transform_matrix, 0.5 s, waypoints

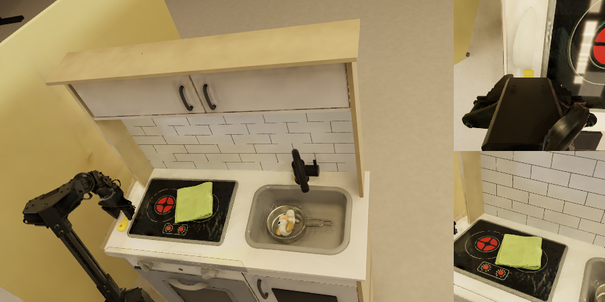R 265 178 91, 1 1 -100, 5 -100 -1, 38. Camera -198 -502 916, 59 38 -71, 24 -93 -29
matrix: 0.999 0.054 0.010 0.265 0.054 -0.999 0.009 0.178 0.011 -0.008 -1.000 0.091; gripper: 0.038

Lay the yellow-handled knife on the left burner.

matrix: 0.998 0.056 0.009 0.262 0.056 -0.998 0.002 0.177 0.009 -0.002 -1.000 0.083; gripper: 0.024
